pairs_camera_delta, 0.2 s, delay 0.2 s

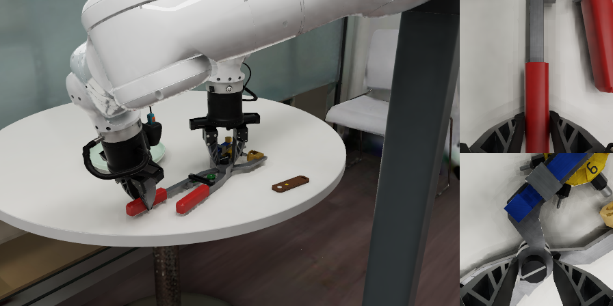R -12 17 1059, 0 92 39, 97 -10 23, 36. L -163 91 919, 15 81 57, 79 25 -57, 20. Camera 465, 0 -92 -39

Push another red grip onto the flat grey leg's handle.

R: rotation rx=-0.1 ry=-0.1 rz=-0.1 grip=-36 | L: position x=+12 y=-6 z=+14 rotation rx=+0.3 ry=+0.4 rz=+0.0 grip=-20
